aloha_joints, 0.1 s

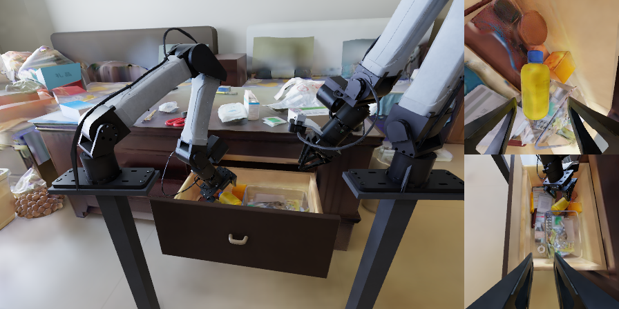R joints 28 80 12 -1 -28 -49, 144 -145 494, 7 56 -82, 99 -13 0, 33. L joints -40 155 43 54 0 -82, 268 82 301, 41 -34 -85, 55 -65 52, 77. Camera -408 1 801, 89 7 -45, 6 -100 -3
[-0.704, 2.705, 0.751, 0.935, -0.006, -1.431, 0.79, 0.486, 1.391, 0.215, -0.020, -0.485, -0.859, 0.33]

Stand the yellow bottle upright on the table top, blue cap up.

[-0.654, 2.777, 0.851, 0.859, 0.088, -1.379, 0.79, 0.486, 1.391, 0.215, -0.020, -0.485, -0.859, 0.34]
